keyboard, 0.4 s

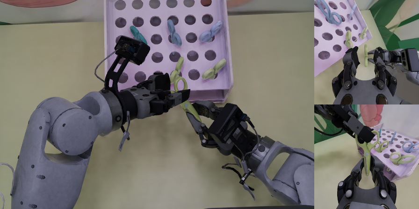R 73 885 223, -79 18 59, 60 2 80, 18. L 38 842 253, 78 48 39, 62 -64 -46, 42. Camera 1037, 0 97 26, 100 0 0

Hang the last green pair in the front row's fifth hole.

R> x18 L> x42
